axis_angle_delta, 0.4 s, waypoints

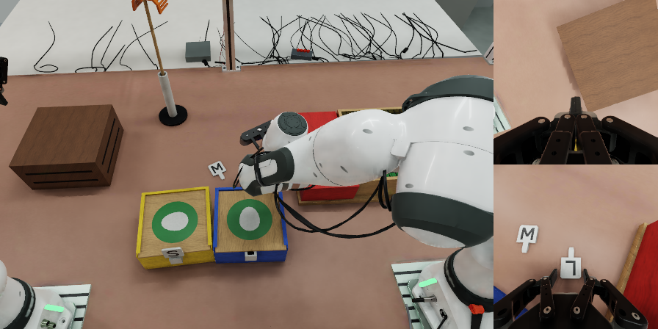R 410 -77 18, 30 15 -94, 46 -89 1, 62. L 405 543 372, 4 8 -100, 94 -35 0, 0. Camera -195 7 869, 60 -4 -80, -7 -100 0

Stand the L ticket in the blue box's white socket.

right position: 0.5 0.2 -0.5; rotation: 0.61 -0.44 -0.66 0.3; gripper: 5.8
left position: 0.0 0.0 0.0; rotation: -0.52 0.12 -0.85 0.1; gripper: 0.0
